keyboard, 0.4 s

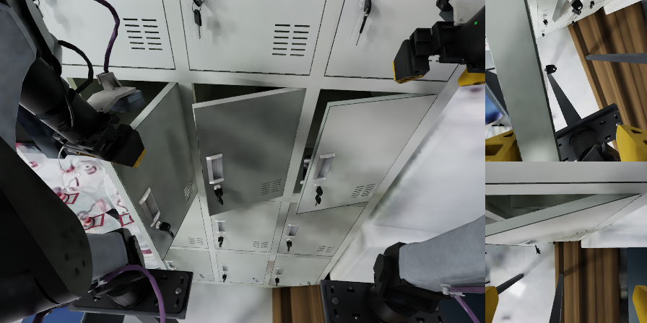R 325 216 400, 4 88 48, 100 -1 -7, 93. L -203 324 309, 29 94 17, 89 -20 -41, 57. Camera 525, 1 73 68, 100 -2 0

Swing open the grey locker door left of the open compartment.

L> a7 r25 s1 i6 q13 x1
